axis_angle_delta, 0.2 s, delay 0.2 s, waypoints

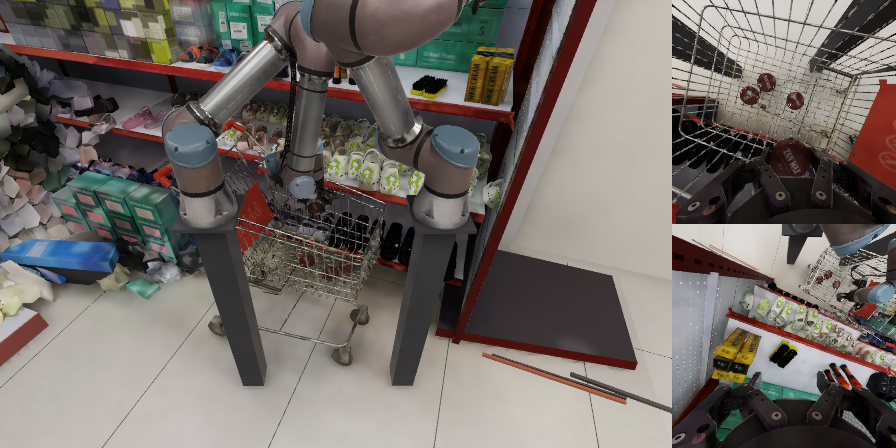R 377 -372 293, 49 1 -87, -3 100 0, 87. L 321 46 -367, 15 -1 -99, 8 100 0, 66. Camera -799 -27 492, 77 0 -64, 0 -100 1

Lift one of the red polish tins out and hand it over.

right position: 0.0 0.0 0.0
left position: 1.7 -1.8 16.7; rotation: -0.02 0.01 -1.00 7.1; gripper: 4.9
